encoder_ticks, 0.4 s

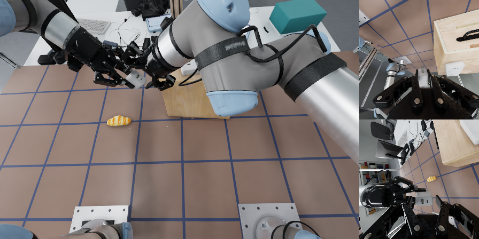R joints 113 -86 89 -125 -59 52, 484 113 446, 22 66 -72, -25 -67 -70, 70. L joints -81 -99 -74 -123 51 -53, 491 138 425, -24 -67 -71, 94 -34 0, 29. Camera 177 -21 796, 43 3 -90, -2 -100 -5
3329,1070,3057,625,1381,2640,70,1123,923,1208,653,2626,1443,29

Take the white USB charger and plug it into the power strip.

3332,1072,3061,615,1376,2649,29,1123,924,1208,653,2626,1444,0
